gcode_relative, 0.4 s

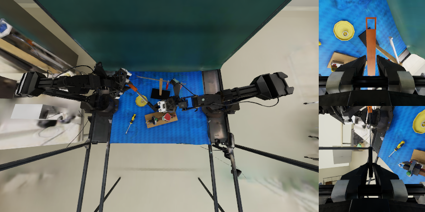R -72 34 336, -5 90 -44, 24 -42 -87, 8. L 62 179 317, 35 -33 -88, 69 -54 47, 18. Camera -158 7 802, 20 0 -98, 1 -100 0

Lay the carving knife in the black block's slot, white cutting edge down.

T1 G91 G1 X-3.2 Y-3.5 Z0.4 A0.0 B0.1 C-0.1 S0.0
T2 G91 G1 X2.1 Y3.1 Z-0.6 A0.0 B0.0 C0.0 S5.9
